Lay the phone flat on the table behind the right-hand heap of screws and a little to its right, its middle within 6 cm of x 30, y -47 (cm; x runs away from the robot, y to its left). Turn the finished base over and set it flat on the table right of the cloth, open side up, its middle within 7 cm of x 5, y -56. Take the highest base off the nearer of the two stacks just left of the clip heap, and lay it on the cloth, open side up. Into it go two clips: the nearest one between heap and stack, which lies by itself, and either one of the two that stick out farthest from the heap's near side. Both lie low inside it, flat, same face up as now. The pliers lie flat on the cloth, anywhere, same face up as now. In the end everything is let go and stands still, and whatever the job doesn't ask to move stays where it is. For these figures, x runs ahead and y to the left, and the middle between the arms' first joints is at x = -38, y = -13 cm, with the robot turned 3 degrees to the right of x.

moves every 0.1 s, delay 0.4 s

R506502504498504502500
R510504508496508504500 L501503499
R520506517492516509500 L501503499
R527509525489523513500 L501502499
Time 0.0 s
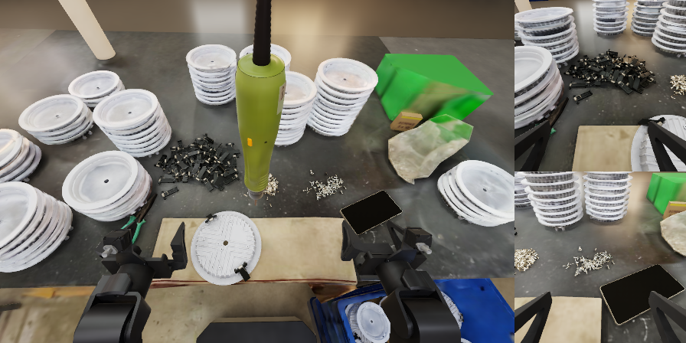C558 R565605282499535594600500501099e578632173 L451605280498535594600503501099e441631170

R529510529489524513500
R528513528488523513500e483491551
R530516528487524514500e491486552
R528515529486523513500
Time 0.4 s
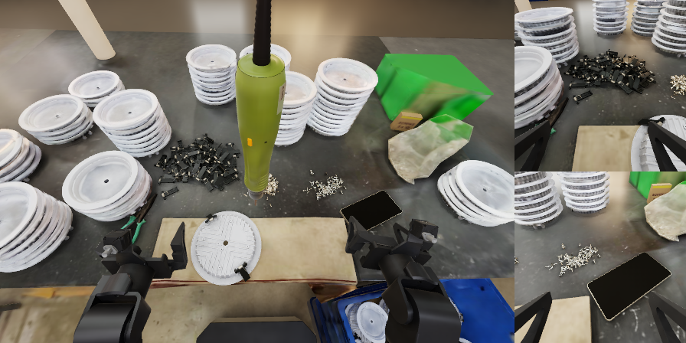C558 R576608287520548586596510473099e572631183 L451605280498535594600503501099e441631170

R526517527486523512500
R522521526487523512500
R512529518486522509500
R504533512486520506500
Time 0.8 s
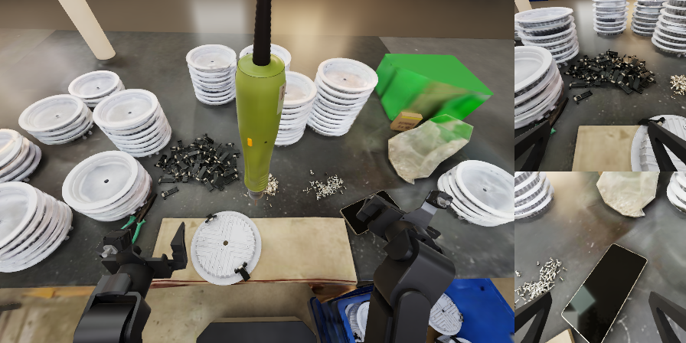C558 R590613295539566564576517437099e565626202 L451605280498535594600503501099e441631170

R494531508489512504500e492488519
R493524506492506503500e497492512
R496511504496502500500
R497502505
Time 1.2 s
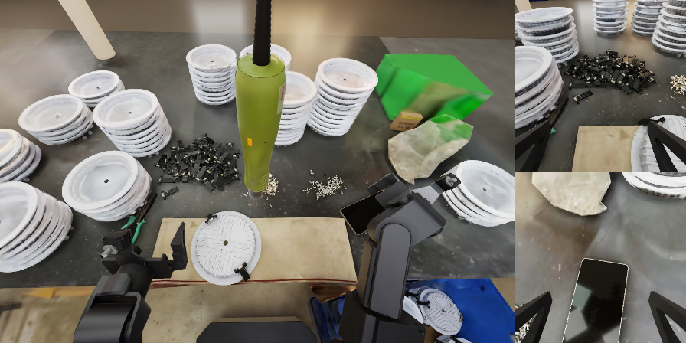C558 R597620300549577540551512415099e561621215 L451605280498535594600503501099e441631170

R498498505
R497498504
R497498504
R498498504
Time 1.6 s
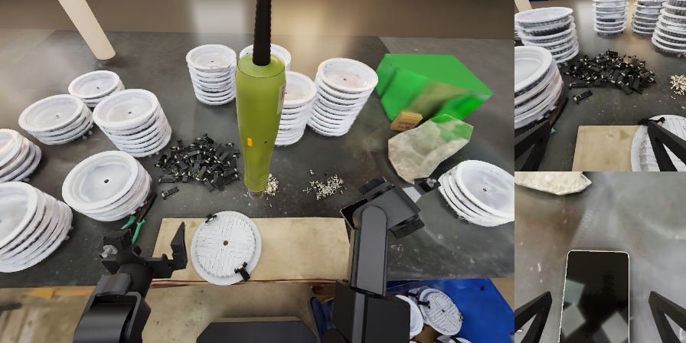C558 R596626300550581532545507411099e559619219 L451605280498535594600503501099e441631170

R498499503
R498500502
R498501501
R498500501
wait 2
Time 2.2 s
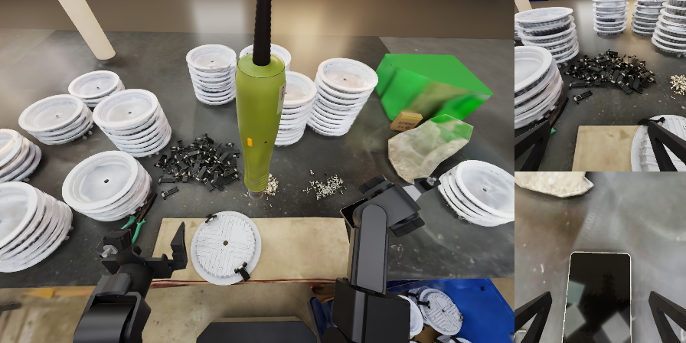C558 R596626301550581532545507411099e559618219 L451605280498535594600503501099e441631170

hold
R498506501498500501500
R497511501497499501500
R496513501497499500500
R498511500
R498510499497499501500
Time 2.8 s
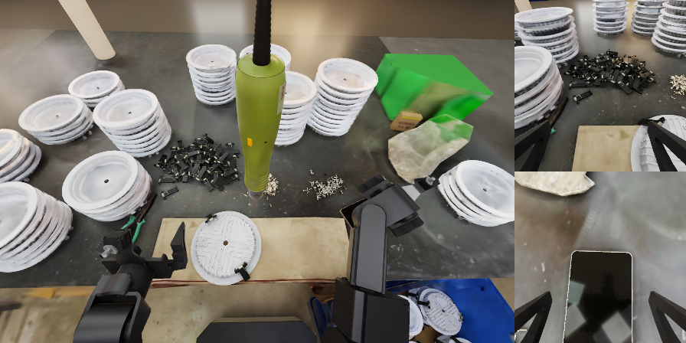C558 R596626301549581531545507411099e559618219 L451605280498535594600503501099e441631170

R499510499496499501500
R501510499497500500500
R502508499497500500500
R503506499
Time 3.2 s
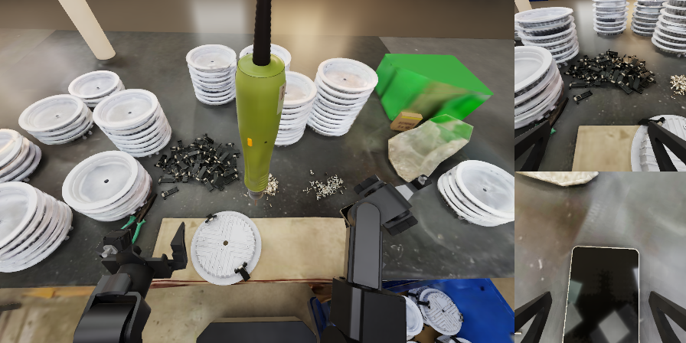C558 R594630302549582529547504412099e558618220 L451605280498535594600503501099e441631170

R503504499498500500500
R503504498
R503503498
R503503498
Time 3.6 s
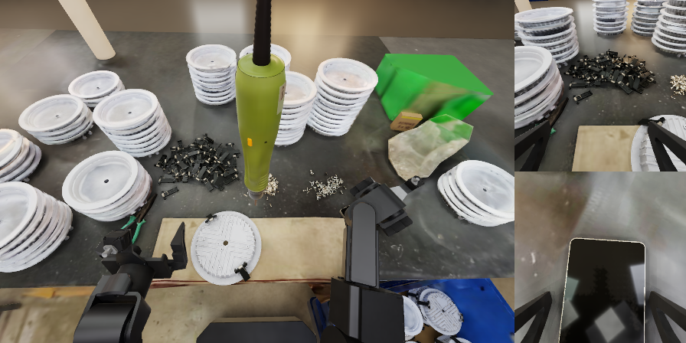C558 R593633302548583527547501412099e558618220 L451605280498535594600503501099e441631170

R503503498499501500460
R503504498499501500460
R503503498499500500460e507501499
R502503498499500500460e506501499
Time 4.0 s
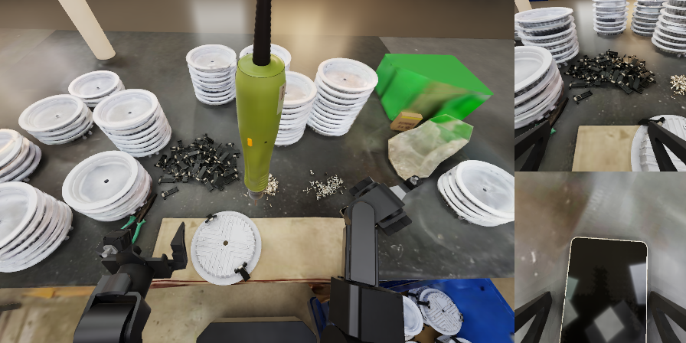C558 R593633302548583527547501412092e558618220 L451605280498535594600503501099e441631170

R501504498499500500460
R500503499500500500460
R500503499
R499503498
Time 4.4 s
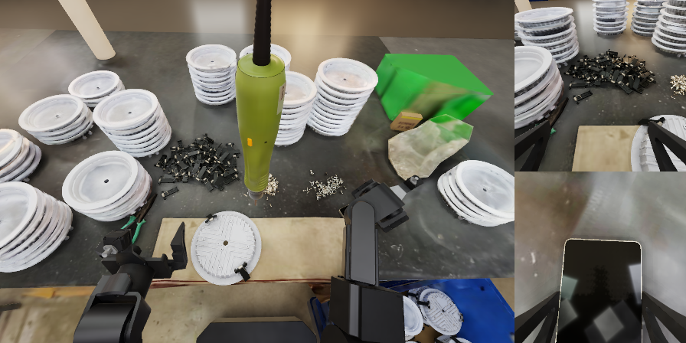C558 R594633302548584527547501412080e559617220 L451605280498535594600503501099e441631170

R499503498
R500503498
R500503498
R500503498
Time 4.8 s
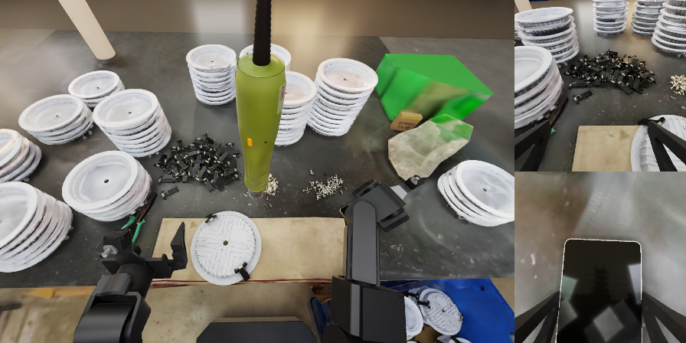C558 R594633302548583527547501412080e559617220 L451605280498535594600503501099e441631170

R500503498
R500503498
R500494498502499500490
R500485499506497500490
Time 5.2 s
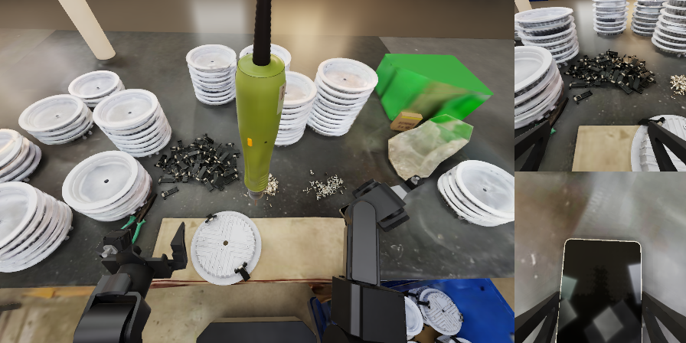C558 R594633302548583527547501412080e560618219 L451605280498535594600503501099e441631170

R500471503511493500490
R501458508515490499490
R502456522514484497490
R501462533510479495490
R501473539506475494490
R499476544504472495490
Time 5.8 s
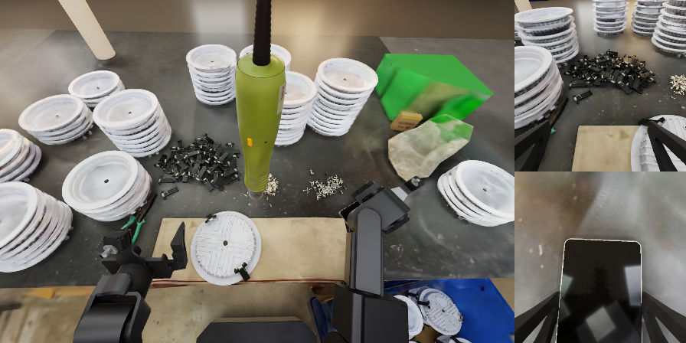C558 R591629304540582540560510420080e563619217 L451605280498535594600503501099e441631170

R500478547503473494490
R499479548502473494490
R498482547501472494490
R499482547502472494490
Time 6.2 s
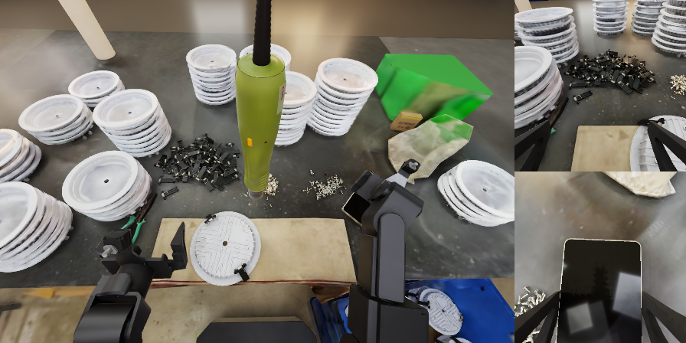C558 R589626315525580555584511446080e571618218 L451605280498535594600503501099e441631170

R500485545501474495490
R500487543500475496490
R500495535498481497490
R503503526496488497490
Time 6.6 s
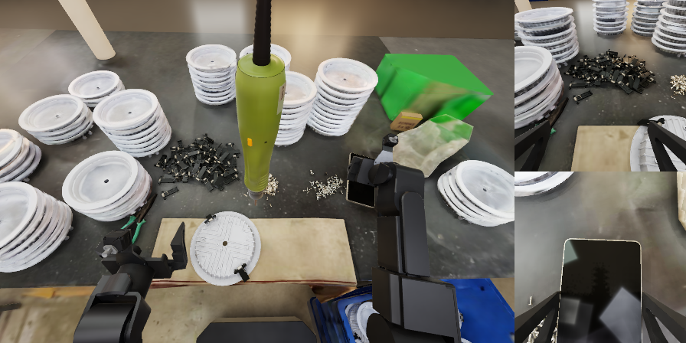C558 R585624334501579562600504493080e584606229 L451605280498535594600503501099e441631170

R502512514495494497490
R503515507495499498490
R501507506498499499490
R500497507
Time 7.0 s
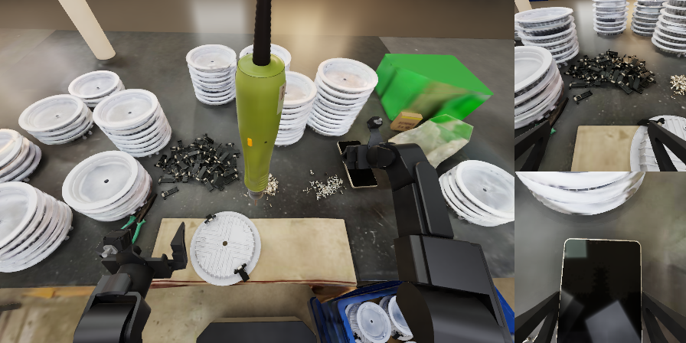C558 R583628345488582557598501518080e590593238 L451605280498535594600503501099e441631170

R500497504
R500495504
R500494504500500499520
R500495503500500499520
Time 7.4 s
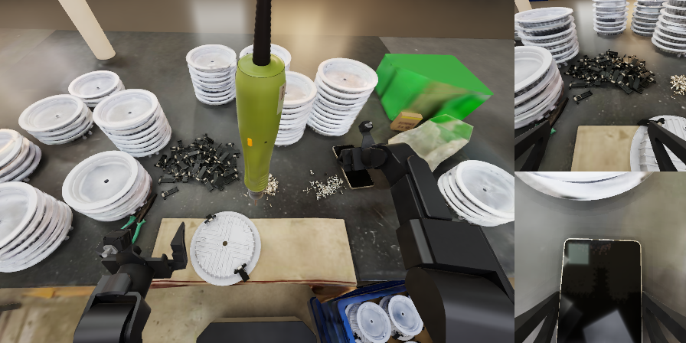C558 R584633346489584554598501519080e591588242 L451605280498535594600503501099e441631170

R499494504501500499518
R499494504
R499494504
R500494503
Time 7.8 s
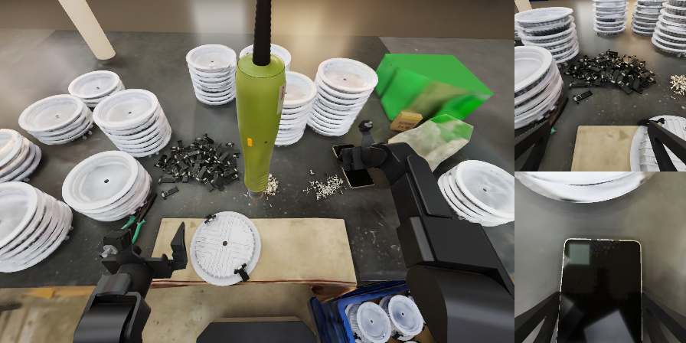C558 R583633346488584554598501519097e591587242 L451605280498535594600503501099e441631170

R500494503
R500495503
R499496502
R499496502
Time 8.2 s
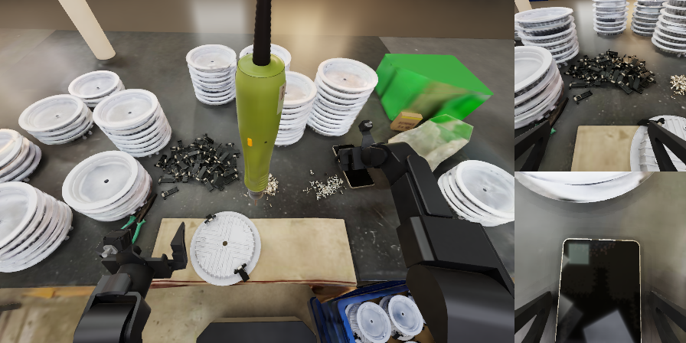C558 R584633346489584554598501519098e591587242 L451605280498535594600503501099e441631170

R500496502
R500496502
R499496502
R500496502
R500496502
R500497501
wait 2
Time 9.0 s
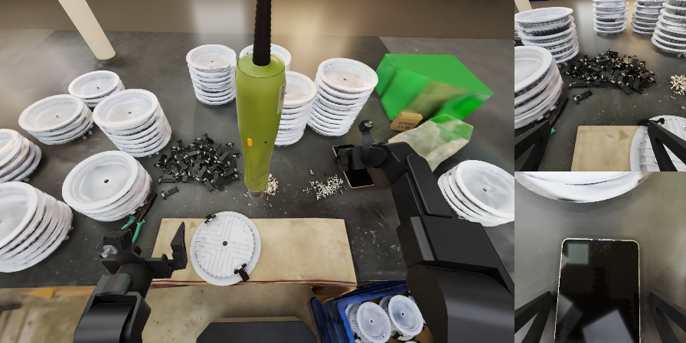C558 R584632346490584554598500519098e591587242 L451605280498535594600503501099e441631170

hold
R500494500505498497500
R500488501510497495500
R499482497514496493500
R501482491513496493500
R501474479502499499500
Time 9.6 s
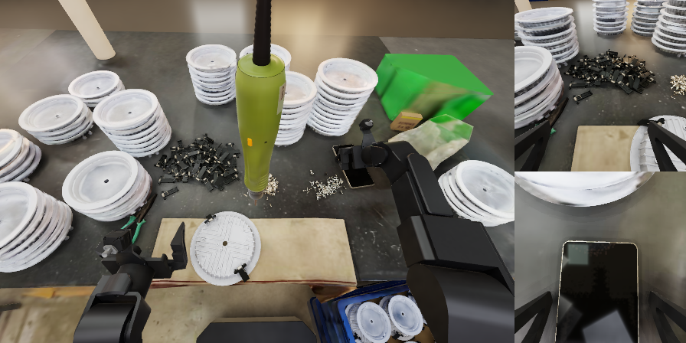C558 R584630347490583556598499519098e591588241 L451605280498535594600503501099e441631170

R499468469490503504500
R486464462493501507500
R474470453497498507500
R462489443501494504490
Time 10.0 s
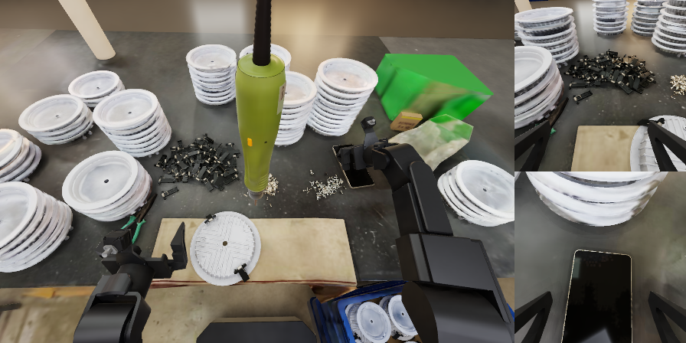C558 R583622341493580559597492523098e591597234 L451605280498535594600503501099e441631170

R454497442506491503490
R455495441507491503488e494537455
R457492441507491503494e500529456
R456491440507490500490
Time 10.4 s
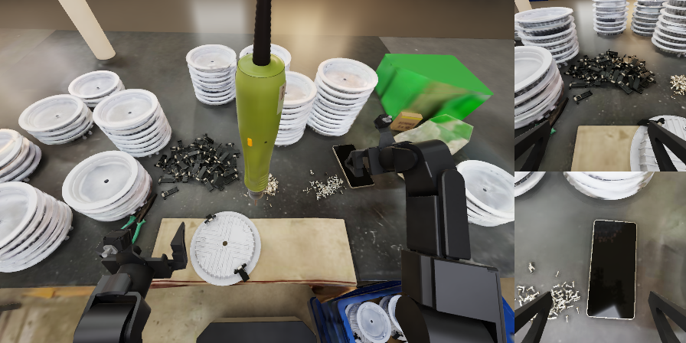C558 R576613324487584553597499525094e590606226 L451605280498535594600503501099e441631170

R456493438506490501494
R454494438506490502490e507516460
R450495437506489502494e509512463
R453495436505488500490
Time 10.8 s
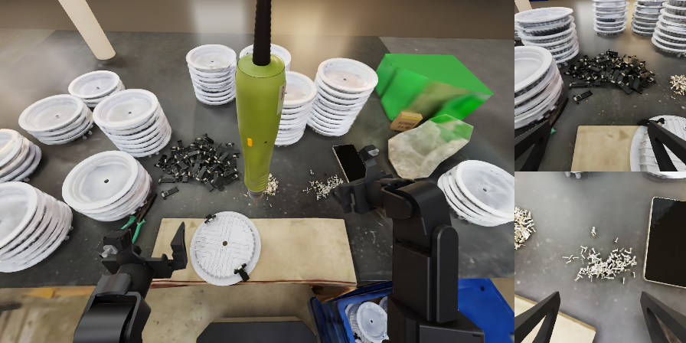C558 R558612298476579557593501538077e587620209 L451605280498535594600503501099e441631170

R457495437505489501494
R452497444505491502490
R447501448503491503493e489509476
R438507462502492503500e481508487
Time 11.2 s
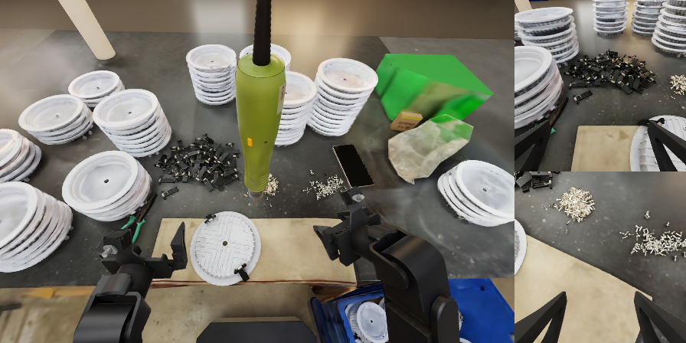C558 R540610275466574558586500550064e586626195 L451605280498535594600503501099e441631170

R439512474502494500500
R437518483498496503500
R440522491497497502500
R460522496496499500500e479502501
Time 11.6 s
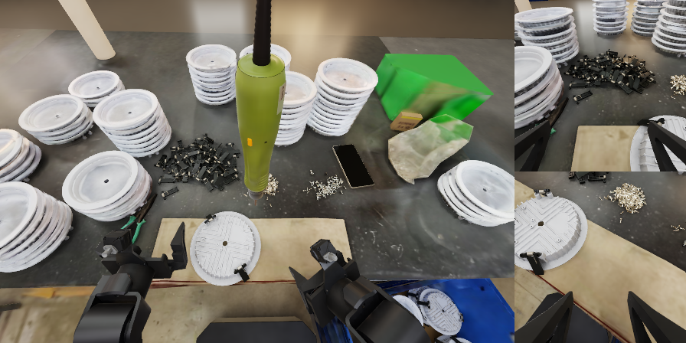C558 R523611260462571560582497557055e580630187 L451605280498535594600503501099e441631170

R474518495495499500500e491500504
R488511497
R496506500
R499504501
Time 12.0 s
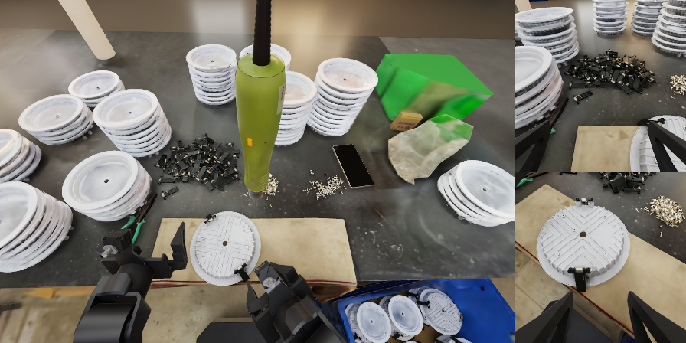C558 R502615256458569559581500558055e569632185 L451605280498535594600503501099e441631170

R499503501
R499504500
R499504500
R499503500
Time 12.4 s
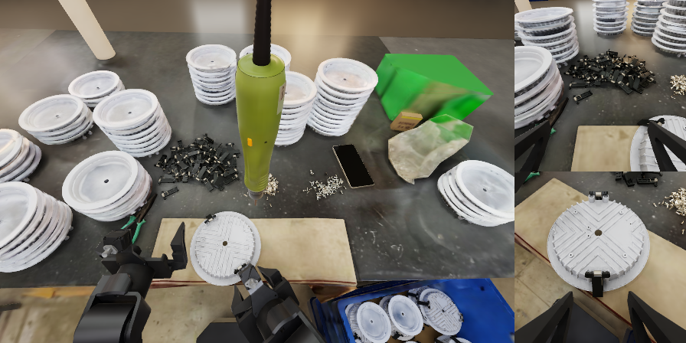C558 R499617255458570557580500559055e567632186 L451605280498535594600503501099e441631170

hold
hold
hold
hold
R494505507
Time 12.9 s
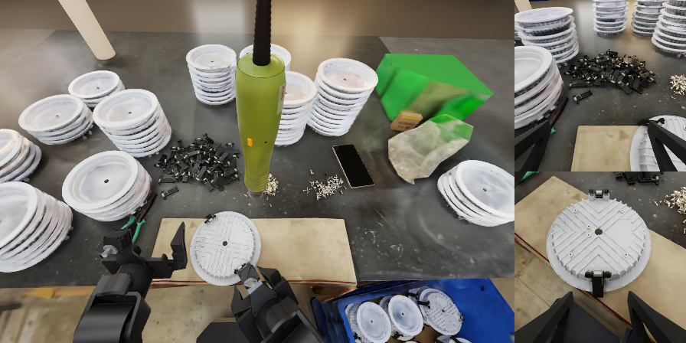C558 R499618255458571556580500559055e567632186 L451605280498535594600503501099e441631170

R488510514
R487511516500499499500
R487507514e500496519
R493503508500499500464e503496514
R497500503500499500464
R501501500499500500479
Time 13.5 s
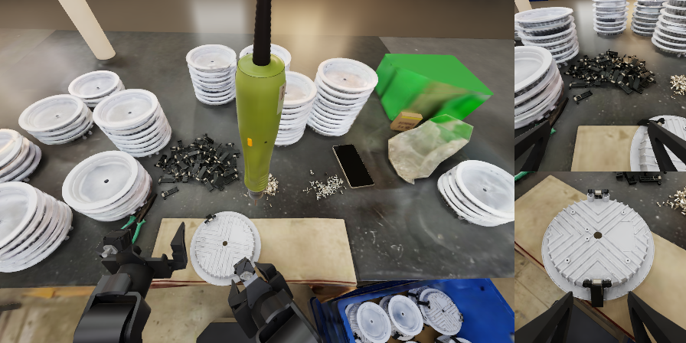C558 R496621259458571557580500559055e566631188 L451605280498535594600503501099e441631170

R501501500499500500489
R501501500500500500489
R501501500500500500489
R506499494
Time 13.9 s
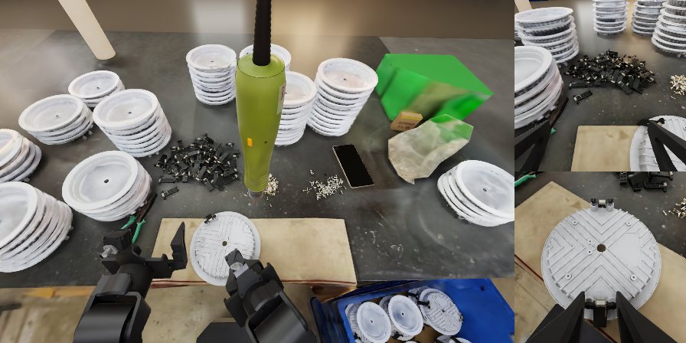C558 R493621261457570557580500560031e566631191 L451605280498535594600503501099e441631170

R509497488
R515497480
R519499473e523502480
R516500476e522501482
R510500481
R503499488500499501521
R501499492500499501521
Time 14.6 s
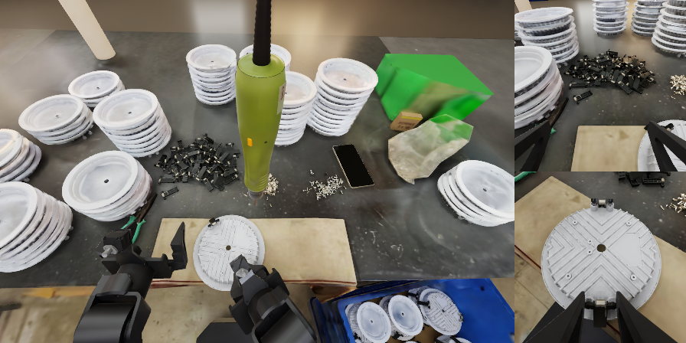C558 R499621255458570557581500559031e569631188 L451605280498535594600503501099e441631170

R500498495500499501515
R500498495
R500498496
R500497496
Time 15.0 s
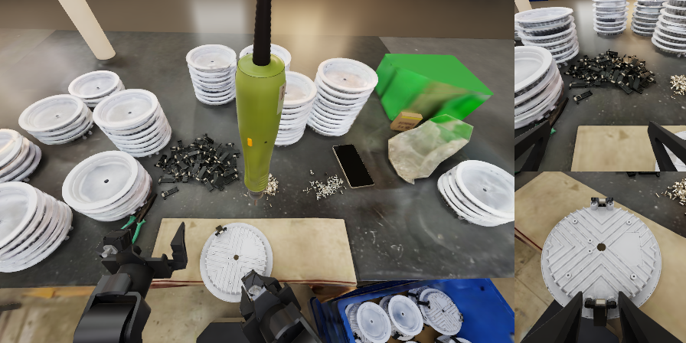C558 R501621253458571557580500559049e573631185 L451605280498535594600503501099e441631170

R500499496
R500499497
hold
hold
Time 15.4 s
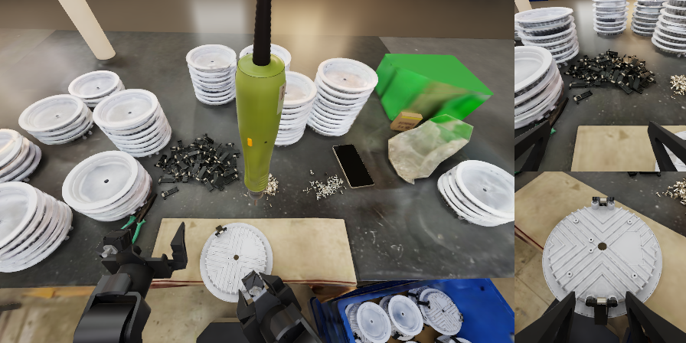C558 R501621252457570557580500560051e573631185 L451605280498535594600503501099e441631170

hold
hold
R500500495504499496500
R500500489508498492500
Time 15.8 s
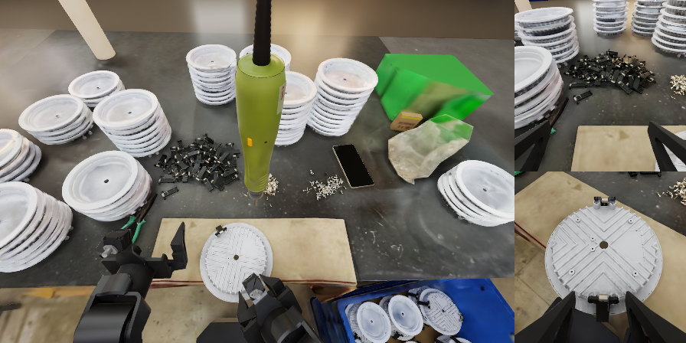C558 R501621251458570558580499560051e574631183 L451605280498535594600503501099e441631170

R498501478513496486500
R498500473518495482500
R494503473518493482500
R495505478519493481500
R496508485519494480494e506500485
R495512487518494479494e505500486
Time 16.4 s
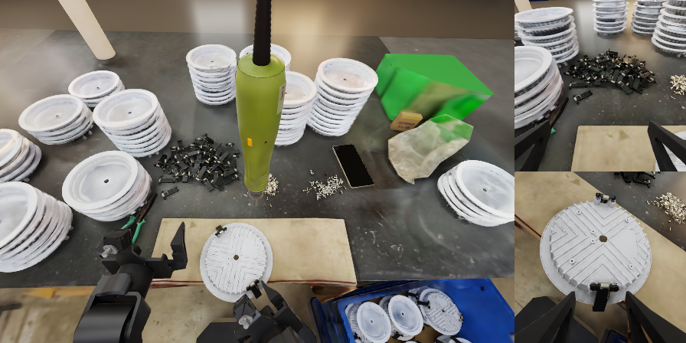C558 R502620244471563572574467559051e576631180 L451605280498535594600503501099e441631170

R495518490516495479491
R495519493517494478495
R497519497518495477492
R495519498518495477494
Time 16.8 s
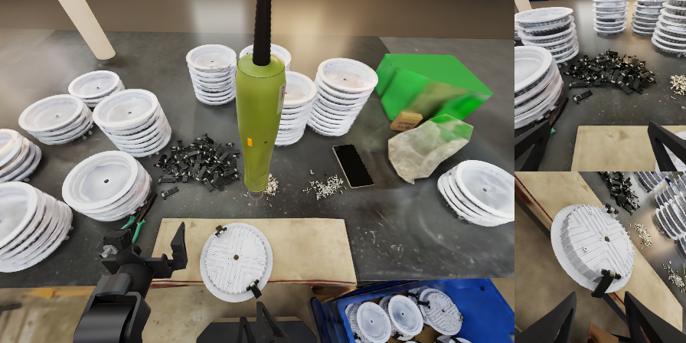C558 R501619239480545587559435548045e580631176 L451605280498535594600503501099e441631170

R495517500519495478491
R496516503520495478495
R497516505518495479493
R496516507516496481500
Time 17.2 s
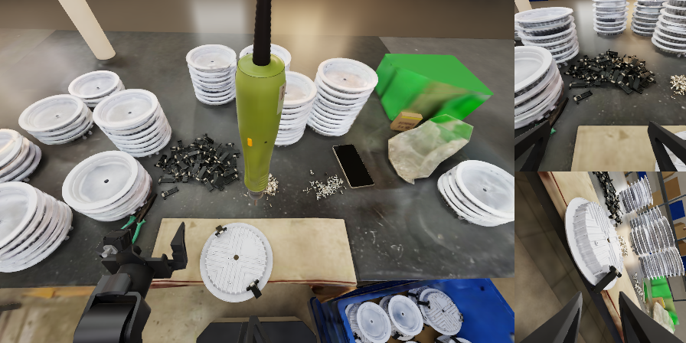C558 R500623236484525596532410529034e583630176 L451605280498535594600503501099e441631170

R497511512510498488500
R497510516503499495500
R499504513502500498500
R500501510
